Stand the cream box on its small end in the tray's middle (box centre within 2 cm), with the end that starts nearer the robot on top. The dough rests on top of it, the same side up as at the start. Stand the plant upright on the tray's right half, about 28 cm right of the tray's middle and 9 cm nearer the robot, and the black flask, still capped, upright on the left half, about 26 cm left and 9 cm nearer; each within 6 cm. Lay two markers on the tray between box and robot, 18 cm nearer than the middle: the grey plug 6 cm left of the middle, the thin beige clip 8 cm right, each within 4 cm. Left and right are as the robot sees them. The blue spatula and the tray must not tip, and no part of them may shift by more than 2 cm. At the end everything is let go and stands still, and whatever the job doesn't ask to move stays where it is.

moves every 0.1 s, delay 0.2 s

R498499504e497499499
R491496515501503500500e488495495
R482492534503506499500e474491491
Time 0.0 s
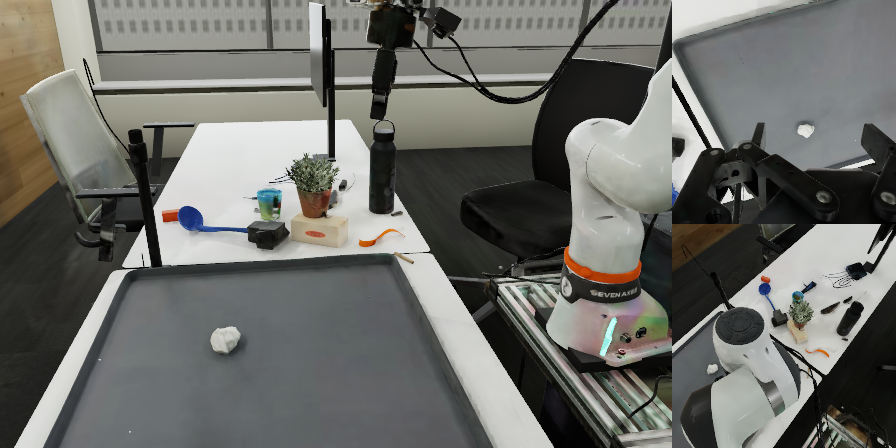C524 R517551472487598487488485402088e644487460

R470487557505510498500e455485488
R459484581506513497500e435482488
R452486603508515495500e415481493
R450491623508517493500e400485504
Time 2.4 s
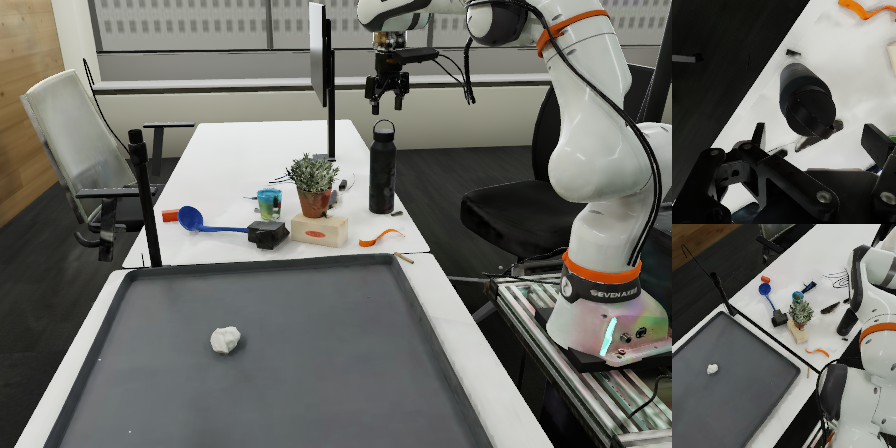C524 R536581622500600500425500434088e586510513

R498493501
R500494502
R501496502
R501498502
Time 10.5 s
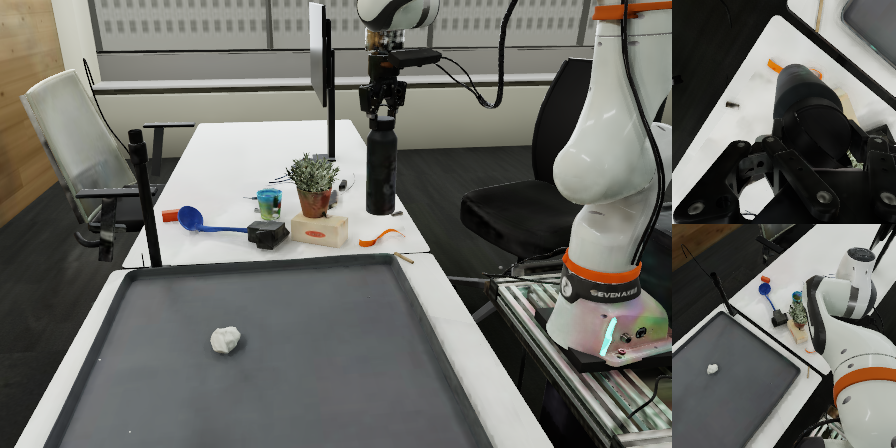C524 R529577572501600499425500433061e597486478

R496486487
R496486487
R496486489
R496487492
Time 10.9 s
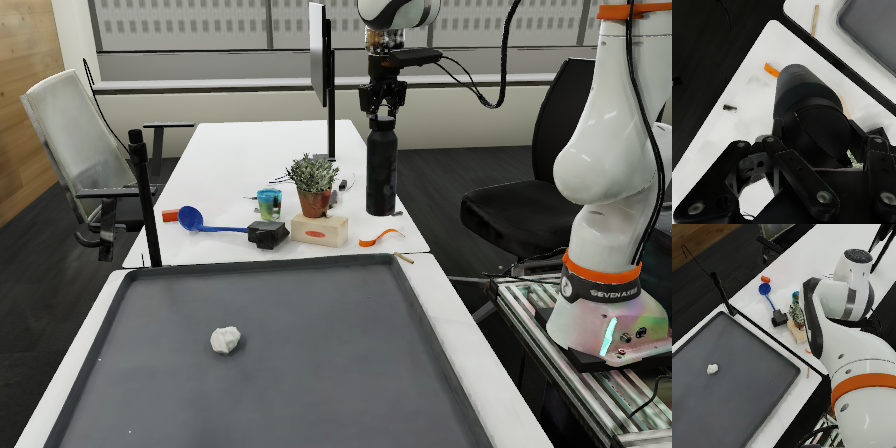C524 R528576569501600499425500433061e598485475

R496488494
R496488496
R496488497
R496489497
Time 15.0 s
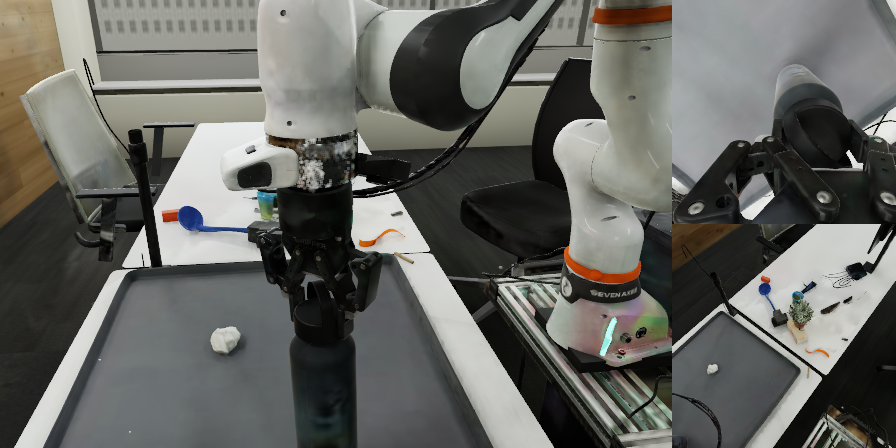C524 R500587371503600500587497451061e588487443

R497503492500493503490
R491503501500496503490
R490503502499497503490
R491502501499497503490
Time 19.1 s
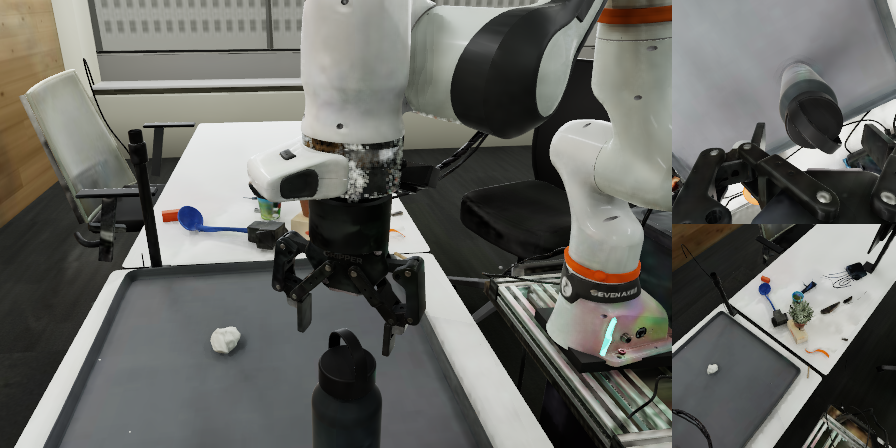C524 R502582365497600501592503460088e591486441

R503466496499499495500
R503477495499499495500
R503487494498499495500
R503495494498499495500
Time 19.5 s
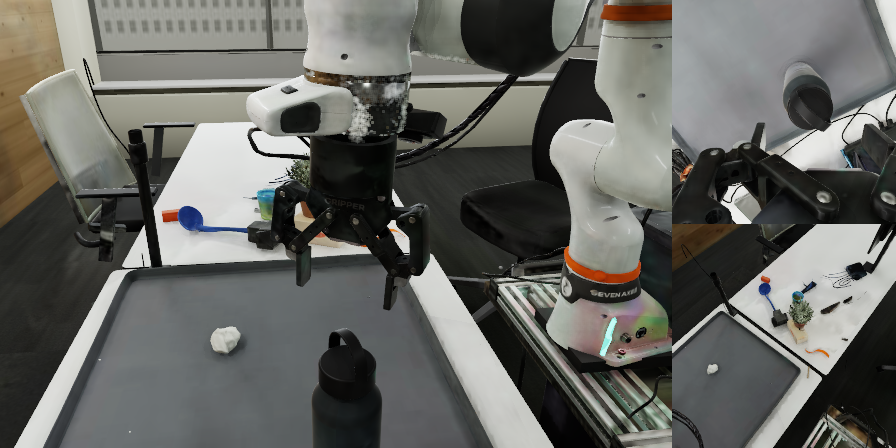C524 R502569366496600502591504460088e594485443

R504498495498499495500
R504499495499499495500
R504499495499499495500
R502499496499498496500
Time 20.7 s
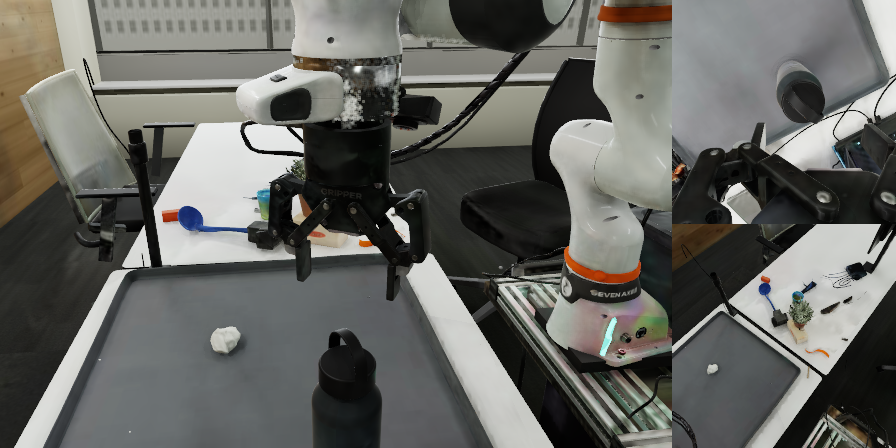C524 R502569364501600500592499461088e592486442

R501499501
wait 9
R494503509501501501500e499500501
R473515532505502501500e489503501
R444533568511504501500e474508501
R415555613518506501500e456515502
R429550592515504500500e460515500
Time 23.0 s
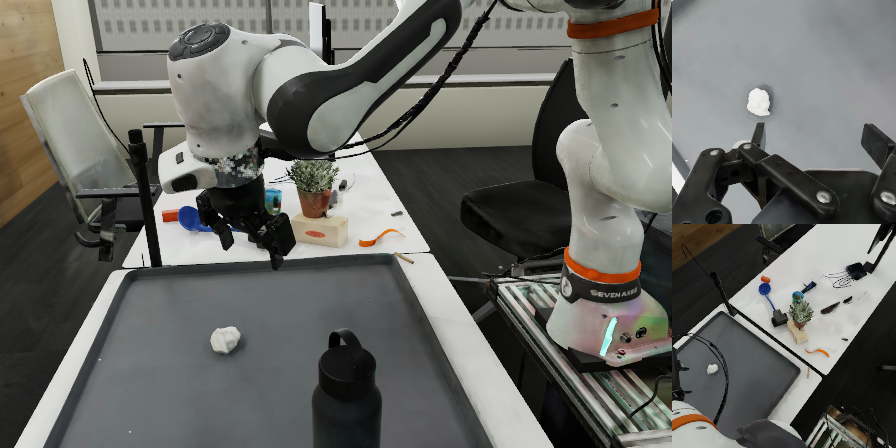C524 R466598444508591540587513453088e570495448

R481547654525499490500e453539518
R485535608518498492500e464531512
R497538647524497487500e459540520
R496528602517497490500e468532513
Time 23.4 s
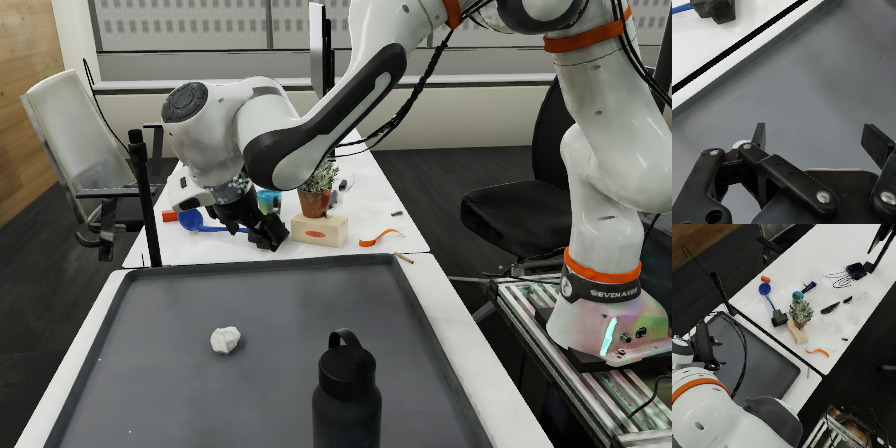C524 R464608480516582555587514453088e561501453

R509528633522496485500e465540520
R521526647524496481500e465545525
R514519614519496485500e472537519
R520518610518496484500e473539521
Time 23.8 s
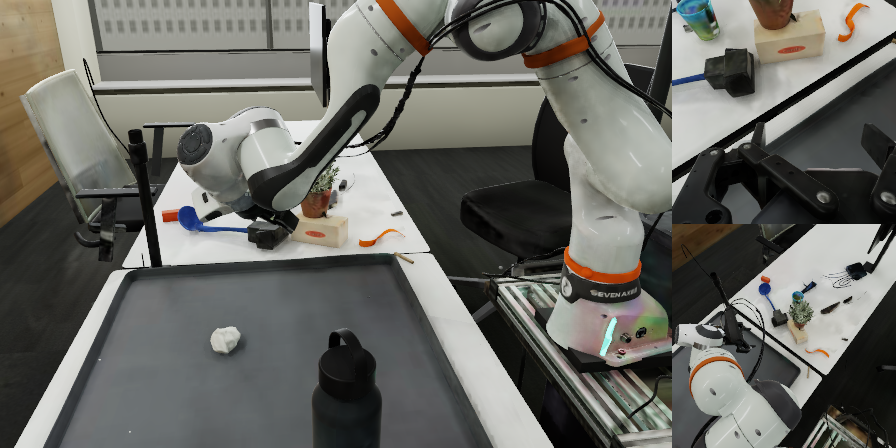C524 R470616525529563572589509456088e552510460

R516512591516495485500e478536518
R509507569513494487500e482530512
R499506542509495492500e487522506
R490504518505495496500
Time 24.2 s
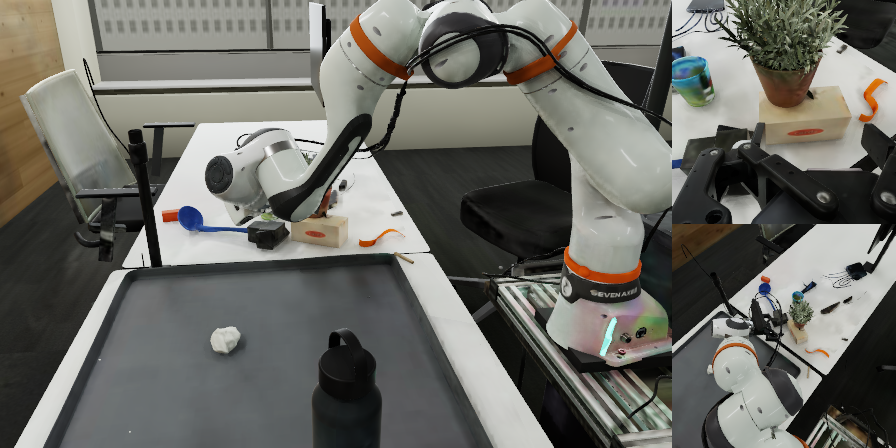C524 R481620554537548580590502457088e547518466

R484502505503495499500
R484500500503495500500
R485501500502495500500
R487501501502496499500
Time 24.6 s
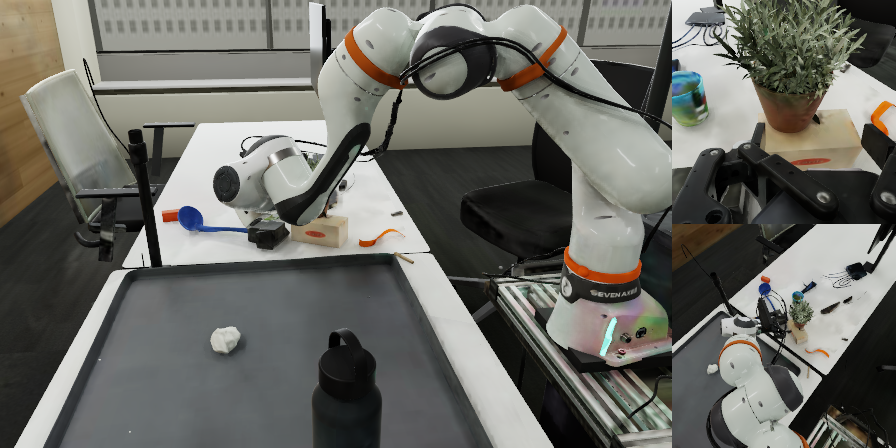C524 R483621561539543582590499457088e545521468

R489503501502497500500
R492503502
R496503503
R498501502
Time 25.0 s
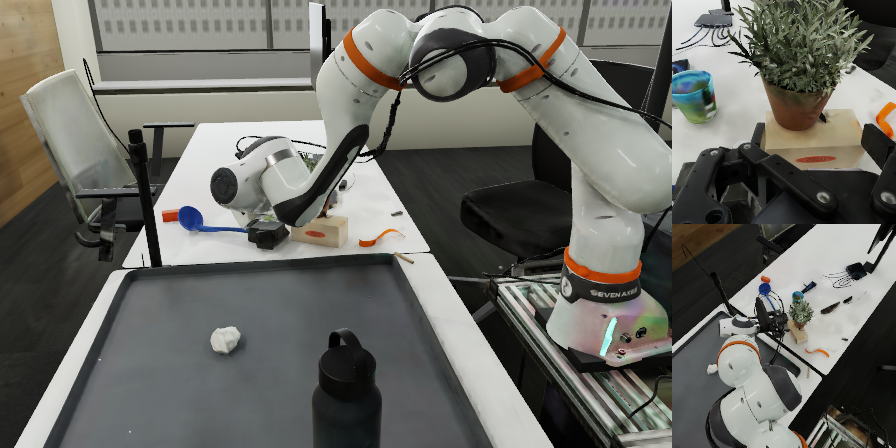C524 R480621561537541583592499460088e544522468

hold
hold
hold
hold
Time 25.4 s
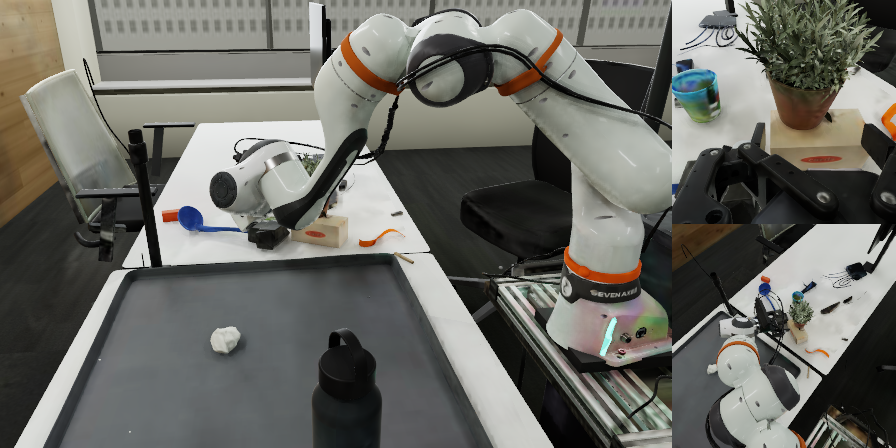C524 R479622561536541584592500461088e544523468

R502500499
R502500499
R502500499
R502500499
R502500499
R502500499
R502500499
R502500499
R502500499
R502500499
R502500499
R502500499
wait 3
R505505511
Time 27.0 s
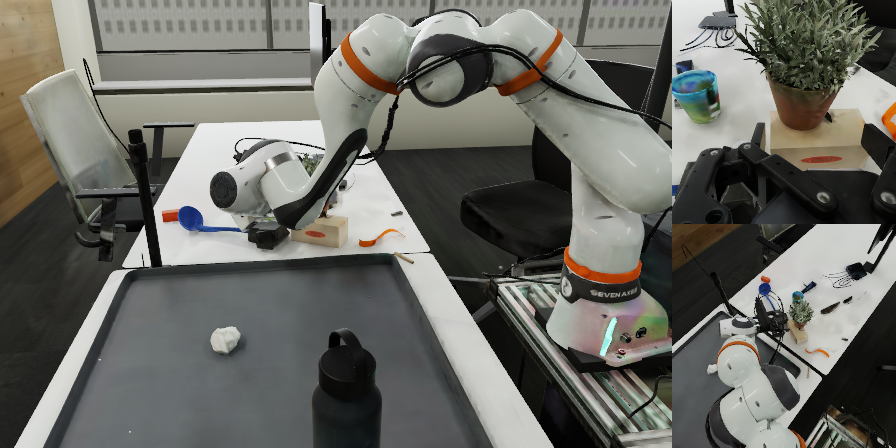C524 R479622562536541584592500460088e544523468

R510511523
R514516533
R514518537
R511518535
R507517529
R502515522
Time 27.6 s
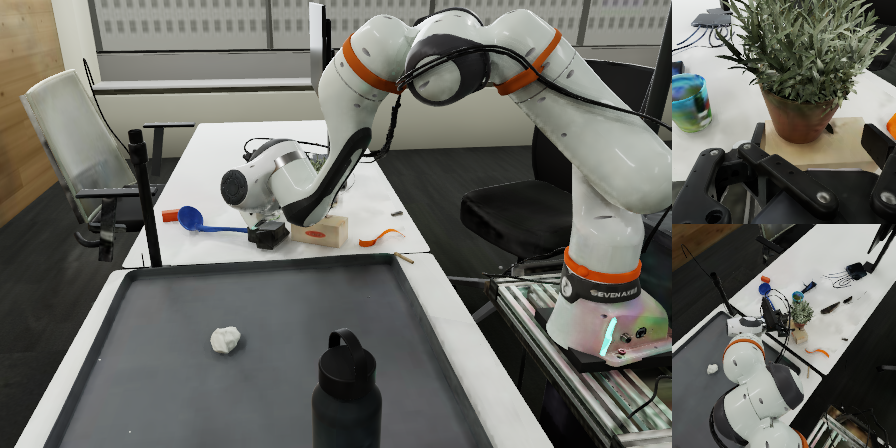C524 R485625570537542583591500459088e544523471

R500513518
R498511516
R497510515
R498509516
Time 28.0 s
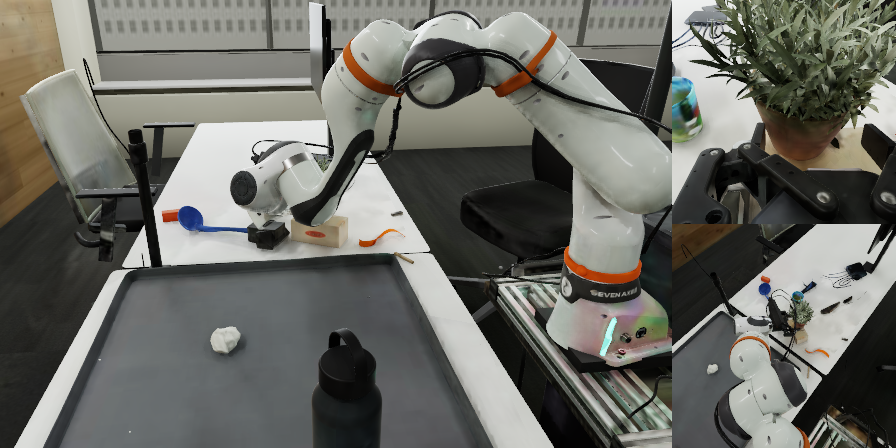C524 R487628575537542583591500460088e544525473

R498509516
R499510517
R499510517
R498509514
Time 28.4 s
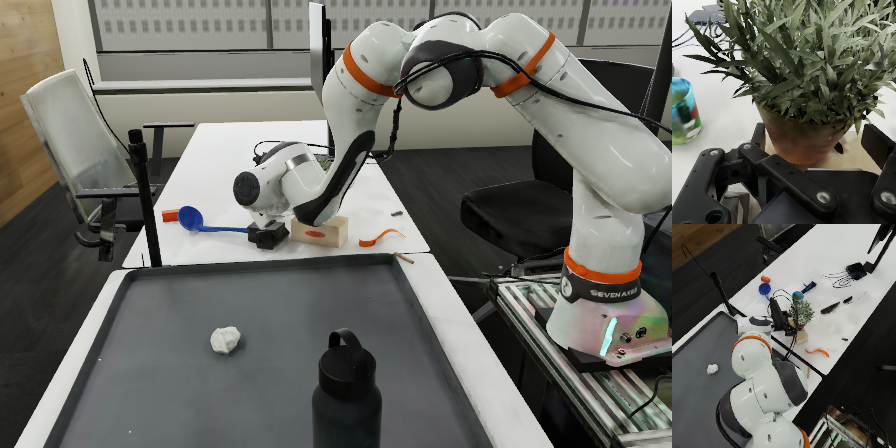C524 R488629577536542583592500460088e544525474

R496508512
R495507510
R495507509
R494507509
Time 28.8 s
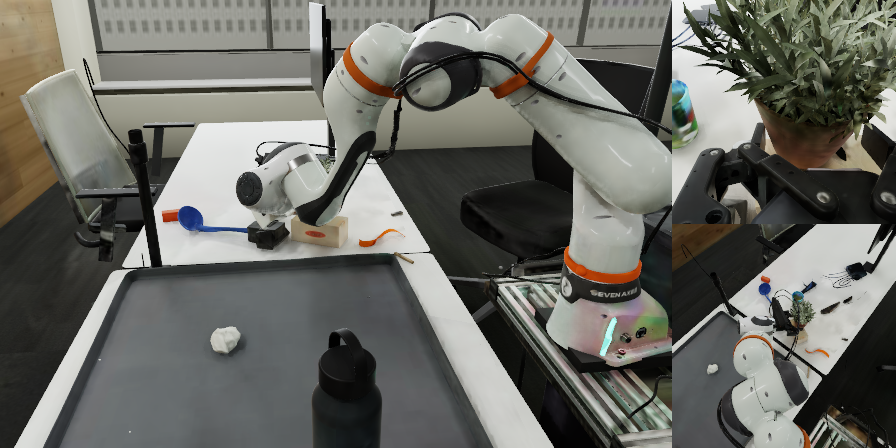C524 R489629578536542583592500460088e544526475

R494506509
R495506508
R495504506
R496501503
R497499501
R499498499
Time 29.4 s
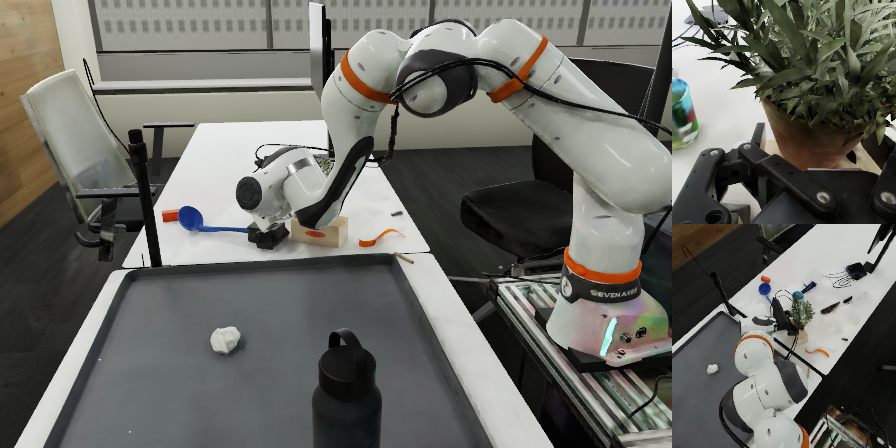C524 R488631580536541584592500460088e543528476

R500497499
R502498499
R502498498
R502498498
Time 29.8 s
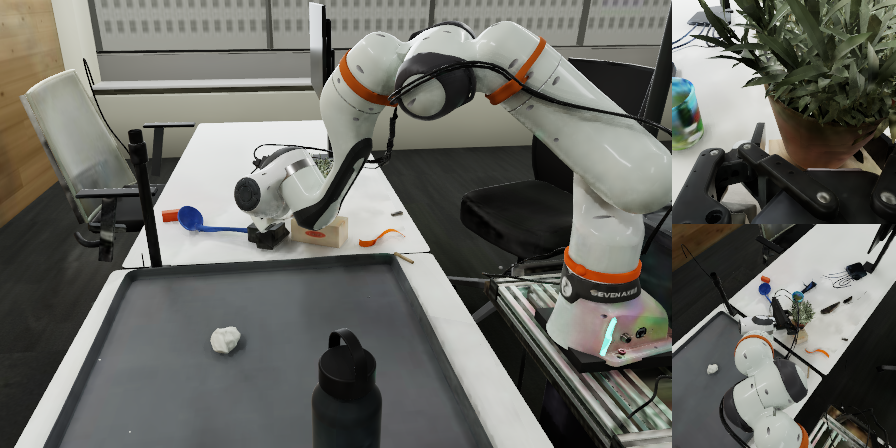C524 R487631581536541584592501460088e542529476

R502498498
R502498498
R502498498
R502498498
R502498498
R502498498
R503498498
R502499498
R502499498
R502500498
R502500498
R501500498
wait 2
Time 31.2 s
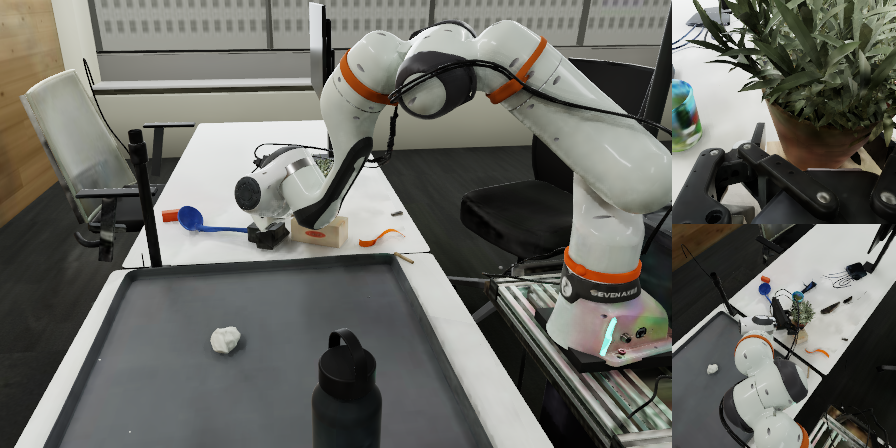C524 R487631580536541584592500460088e542529476

R500500500500499499460
R500500500500499499460
R500500501500499499460
R499500501500500500460
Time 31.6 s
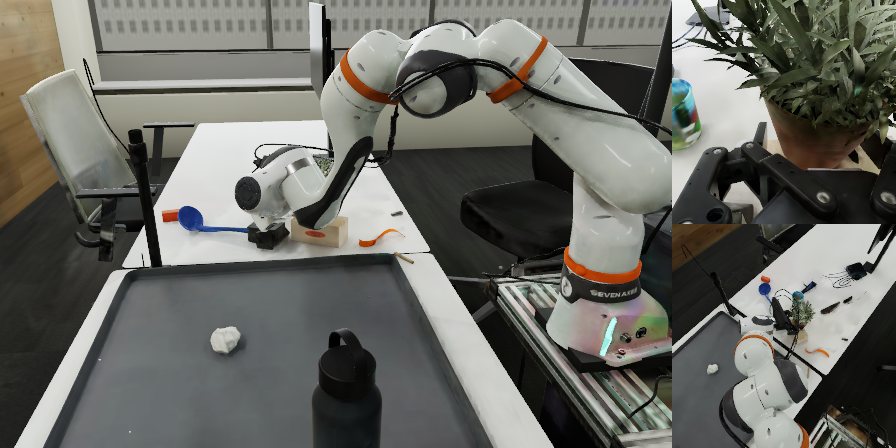C524 R487631580536541584592500460077e543528476

R499500501500500500460
R499500501500500500460
hold
hold
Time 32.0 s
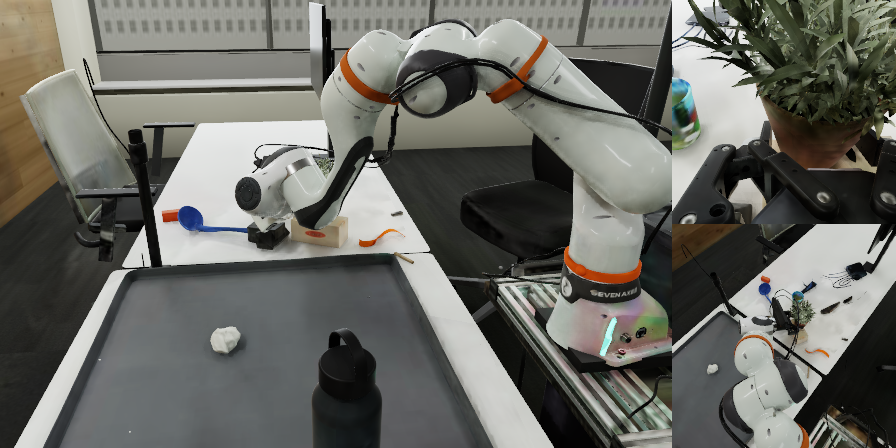C524 R487631580536541584592500461077e543528476

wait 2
R499489500
R499478500
R499473491500499500490
R500471482500498500490
R502480467500496500490
R504489456501495500490
R505495460501496500490
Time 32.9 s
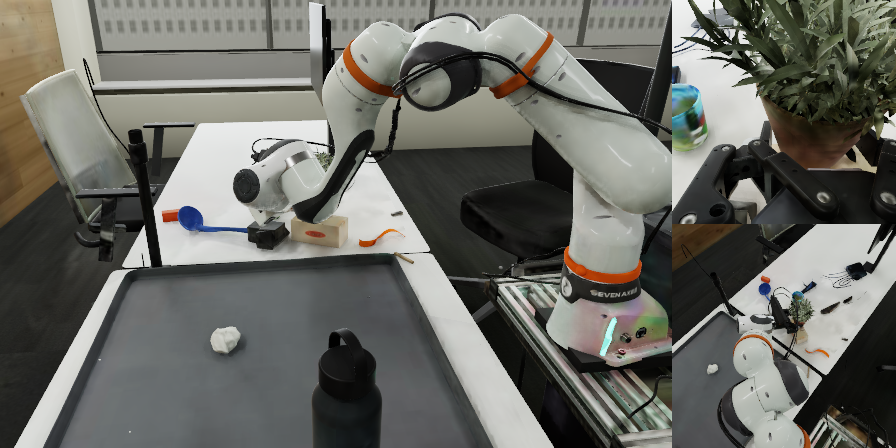C524 R486626578535541584593499462077e544525474

R506499458502496501490
R507500458502496501490
R507499456502495502490
R506497467502497502490
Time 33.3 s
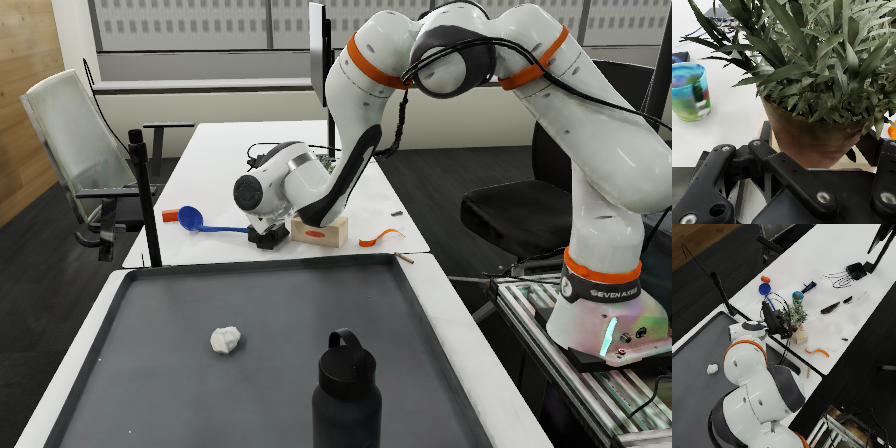C524 R485627564530542586595497468077e546519468

R506496465502497502490
R505496463502497502490
R504497458502496503490
R504496467502497503490
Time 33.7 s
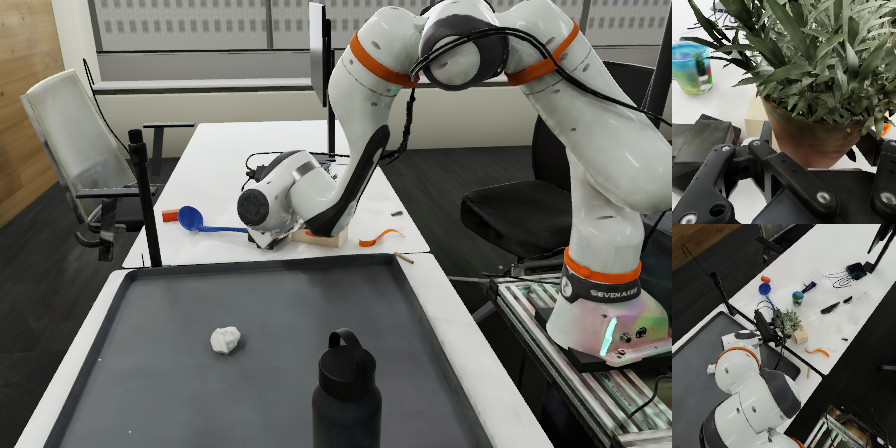C524 R486628554526542587596497473077e547517464

R504496466502497503490
R504496465502496502490
R504497460503496502490
R504496469503497502490
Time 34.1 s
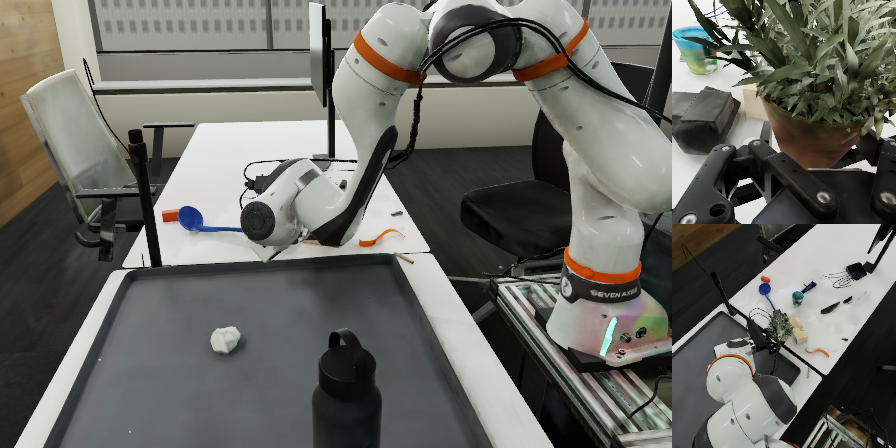C524 R486630542522542588597497477077e549514459

R504496466503497503490
R503496464502496503490
R503497460502496503490
R503495469502497503490
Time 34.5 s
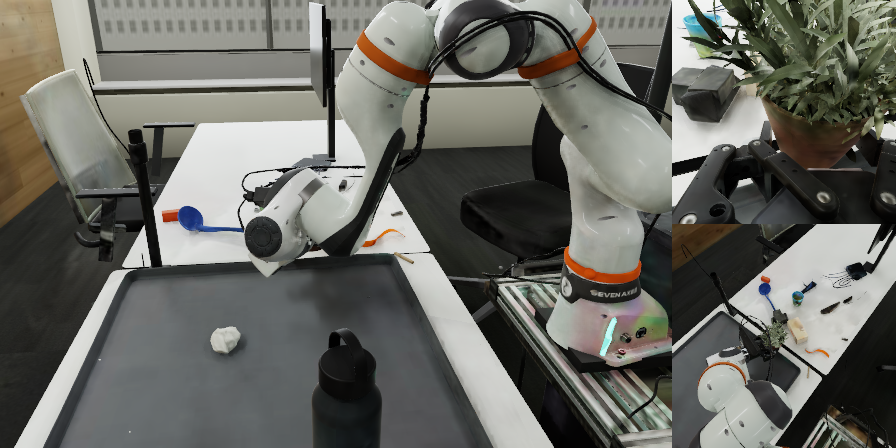C524 R486632529517542589598497483077e550512455

R502496468503497503490
R502497466503496503490
R502498461502496503490
R502497470502497503490
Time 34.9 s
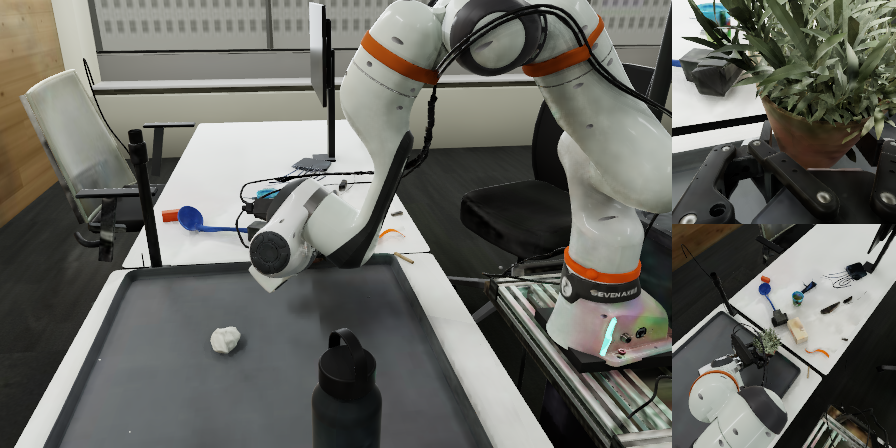C524 R486633518513542590599497487077e551511451

R502497469502497503490
R502497471502497503490
R502496477502498503490
R502501481502499503490
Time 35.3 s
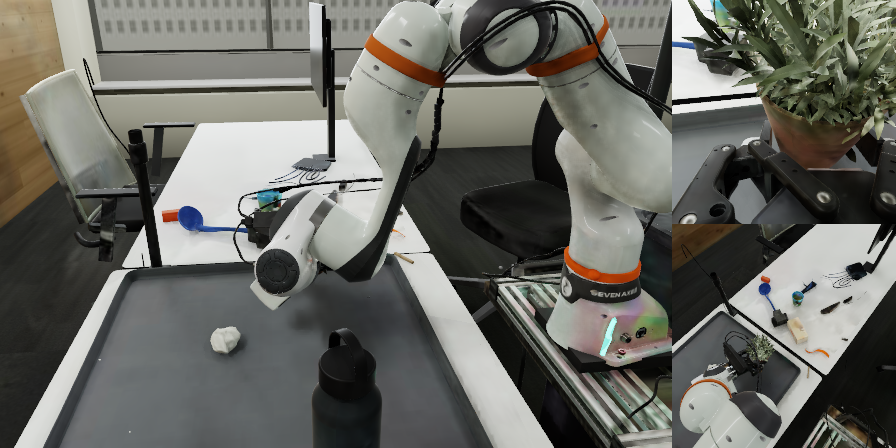C524 R486635508508542590600497492077e552511447

R502504486502500503490
R502507490502500503490
R502506495502501503490
R501509498503501502490
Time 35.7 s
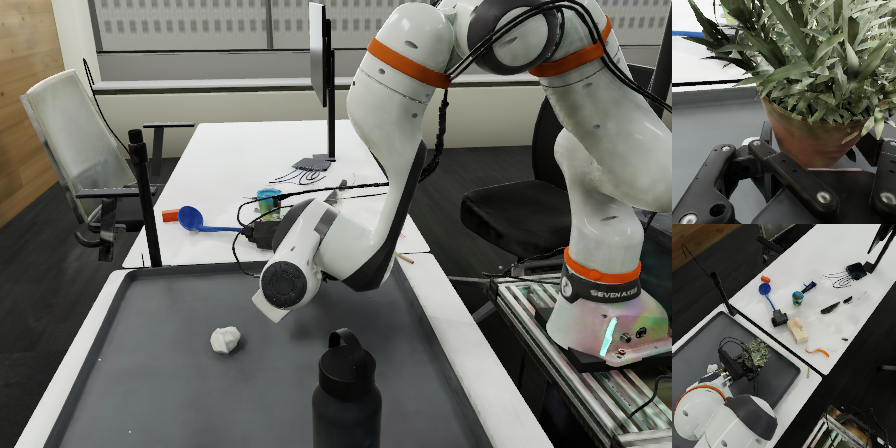C524 R486636501505543590600497495077e552511445

R500510501503502502490
R499511502503502503490
R497512502502502503490
R495511501502501503490
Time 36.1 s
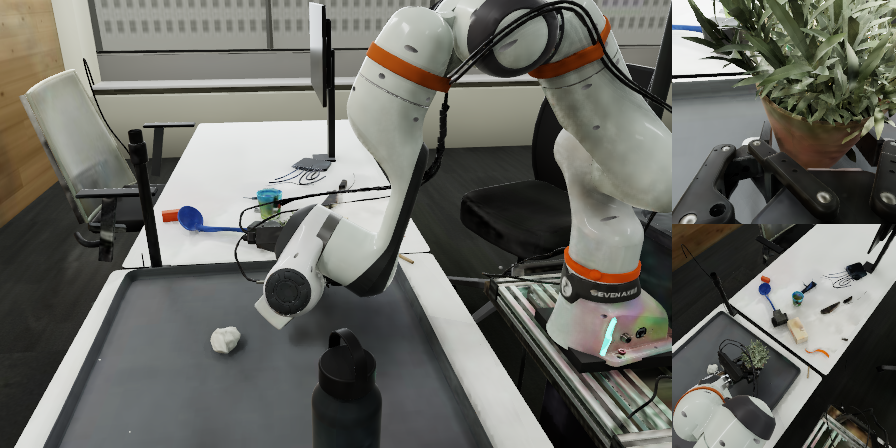C524 R488639500505542590600497496077e552512444

R494512501502501503490
R493510501502501503490
R492508501502501503490
R492506502502501503490
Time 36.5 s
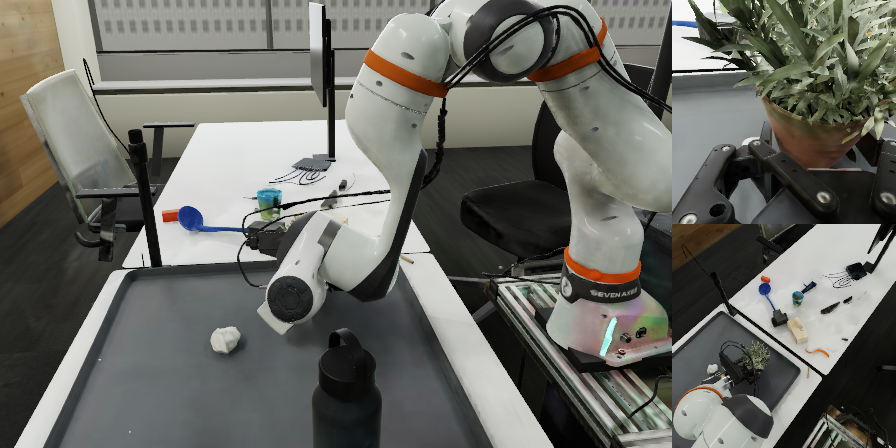C524 R488641500506542591600497495077e551513444

R492504502502501504490
R492503502502501504490
R492502502502501504490
R493502502502500503490
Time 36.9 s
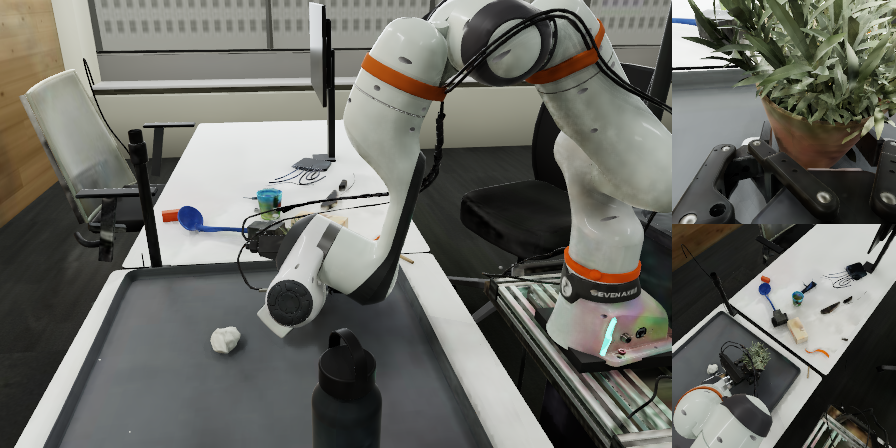C524 R488642500506542591600497495077e550514444

R495502502
R498500502
hold
hold
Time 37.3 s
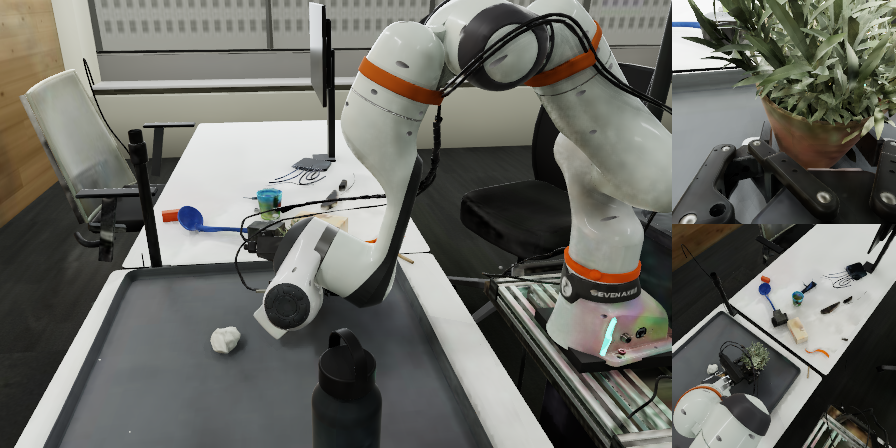C524 R486643499505541591600500495077e549515443

hold
hold
hold
hold
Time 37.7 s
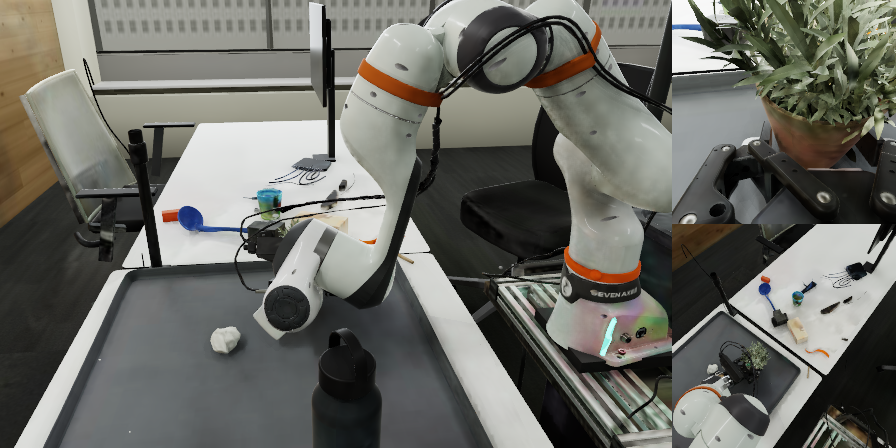C524 R486643500505540591600500495077e549516443

hold
R501500499499500499514
R501500499499500499512
R501500500499500499512
R501500500499500499506
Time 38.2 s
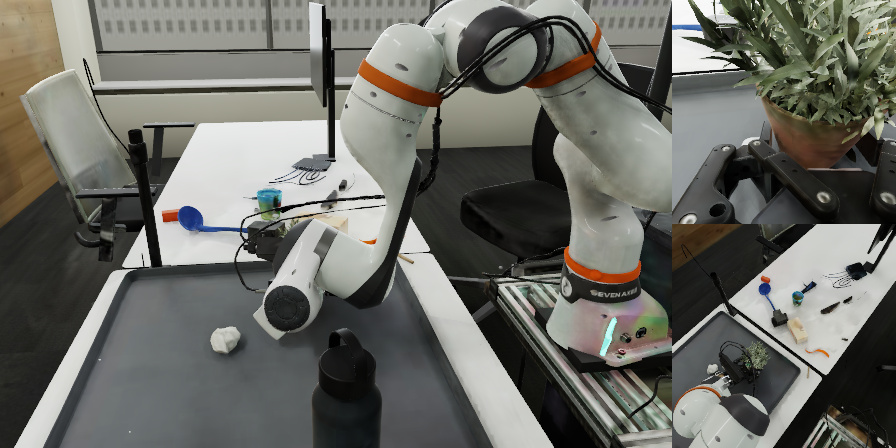C524 R486643500504540591600500495080e549516443

hold
hold
hold
hold
hold
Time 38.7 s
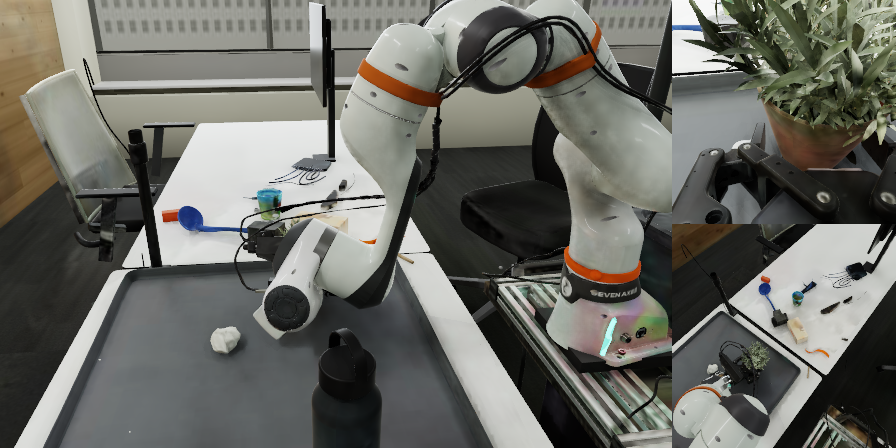C524 R486643500505540592600500495089e549516443

hold
hold
R501495485
R500489472
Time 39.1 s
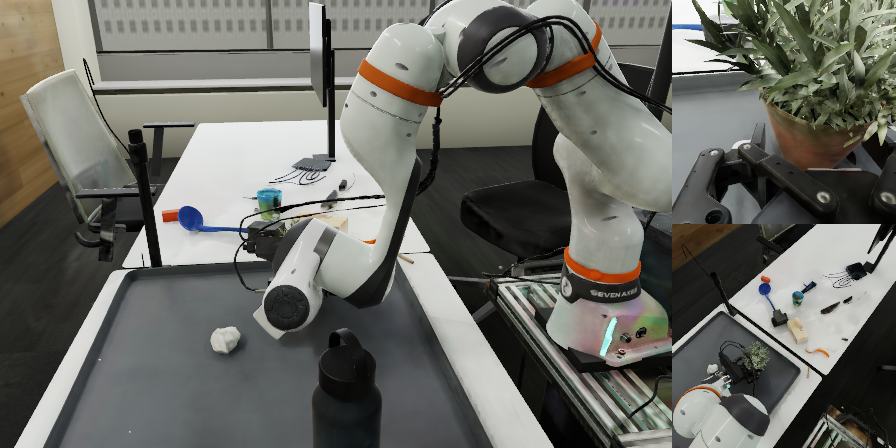C524 R486642500504540591600499496089e549515442

R501487467
R501482459
R502480457
R502480459
R502478464500503500500
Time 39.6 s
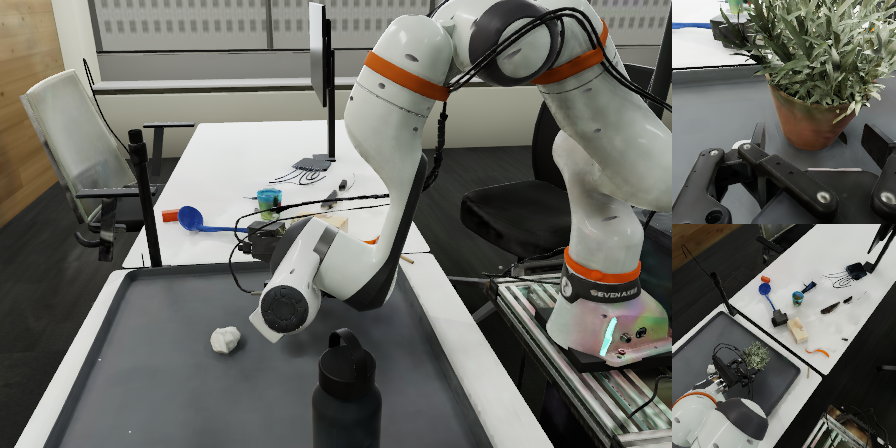C524 R485639491503541591600500497089e551513441

R502476470499504500500
R503470484497507500500
R504464496495509500500
R506450509492512500500
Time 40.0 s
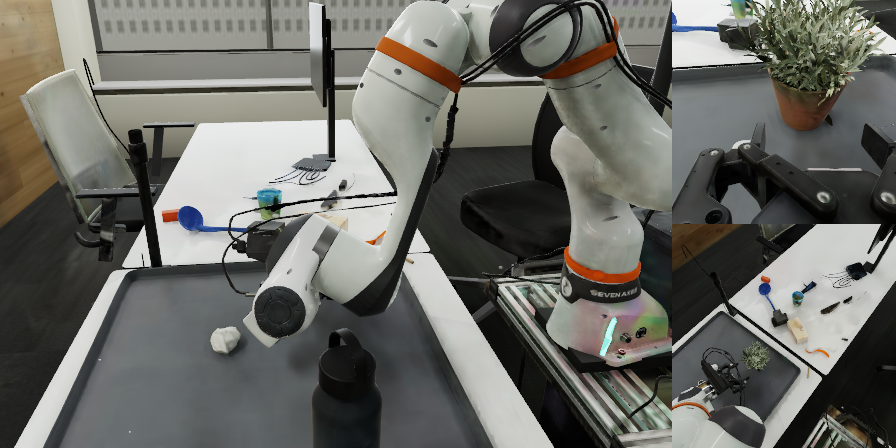C524 R485632480504542591600500495089e555509439

R508439518489515501500
R510429525487517502500
R511424527486518503500
R512425528485519504500
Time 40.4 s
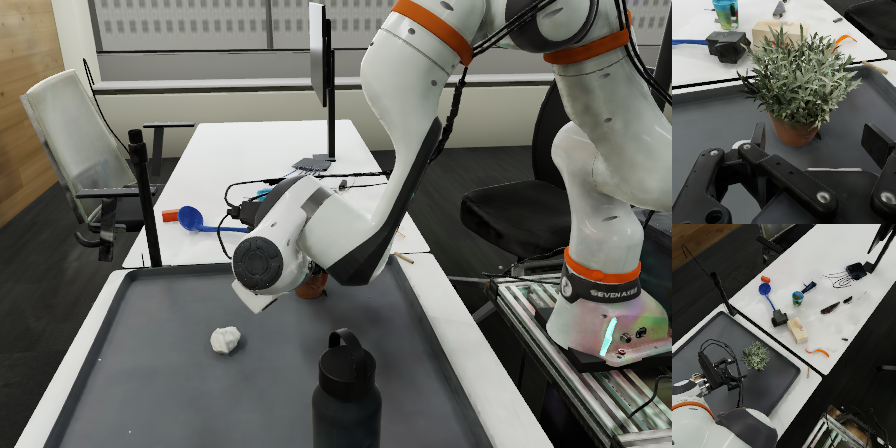C524 R485619482513548587599500485089e561503442

R513429527484520504500
R512441527484521505500
R511453528484521506500
R509468528484522507500
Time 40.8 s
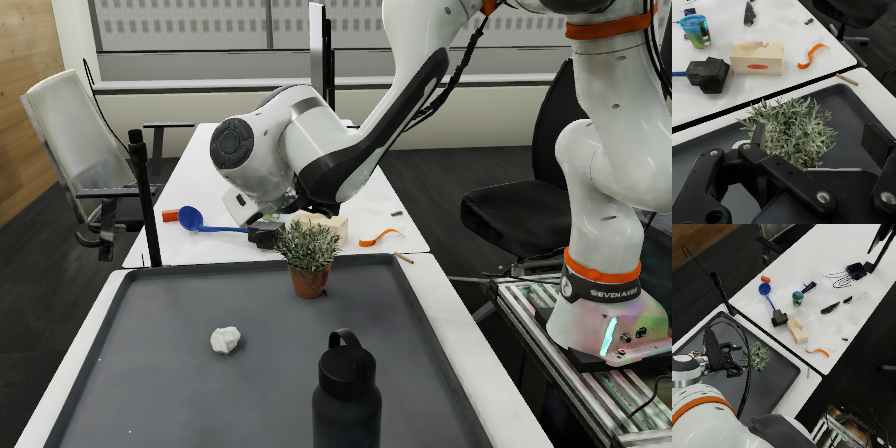C524 R488593493527563573593501464089e573492451

R508478529484522507500
R507488529485522508500
R506494529486522508500
R505501528486522510500
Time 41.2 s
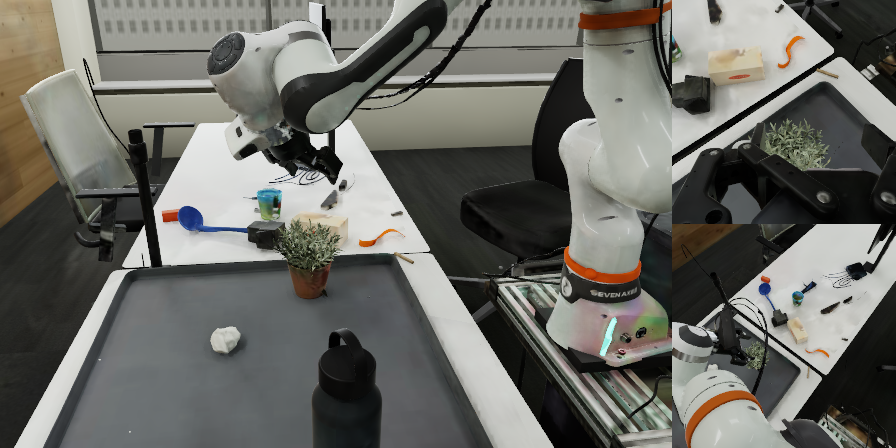C524 R492584502535576555584501445089e579489457

R503506528487522511500
R501511528487521513500
R500514529488521514500
R500518529489521514500
